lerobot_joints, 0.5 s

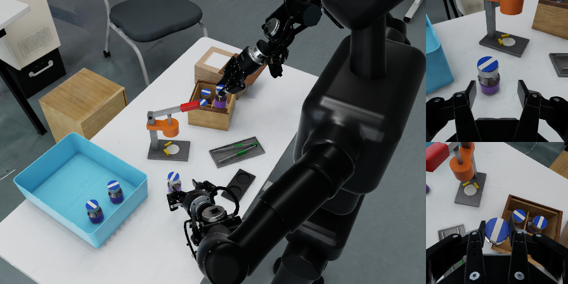R joints 99 -43 -23 107 117 -19 24, 421 -134 194, 51 32 -80, 58 -81 5, 36. L joints -33 50 -5 -100 -64 -15 -14, 367 183 76, 70 -51 -50, -59 -81 -1, 61. Camera -55 756 1068, 33 -58 -75, -86 -50 1
{"right_j1.pos": 98.5, "right_j2.pos": -43.5, "right_j3.pos": -23.3, "right_j4.pos": 107.2, "right_j5.pos": 117.4, "right_j6.pos": -18.7, "right_j7.pos": 24.2, "right_grip.pos": 41, "left_j1.pos": -33.4, "left_j2.pos": 50.1, "left_j3.pos": -5.0, "left_j4.pos": -99.7, "left_j5.pos": -64.1, "left_j6.pos": -14.6, "left_j7.pos": -14.4, "left_grip.pos": 69}

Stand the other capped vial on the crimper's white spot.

{"right_j1.pos": 92.5, "right_j2.pos": -43.6, "right_j3.pos": -21.6, "right_j4.pos": 101.6, "right_j5.pos": 128.1, "right_j6.pos": -10.9, "right_j7.pos": 30.3, "right_grip.pos": 34, "left_j1.pos": -32.9, "left_j2.pos": 50.2, "left_j3.pos": -5.2, "left_j4.pos": -97.2, "left_j5.pos": -65.5, "left_j6.pos": -15.4, "left_j7.pos": -12.7, "left_grip.pos": 70}
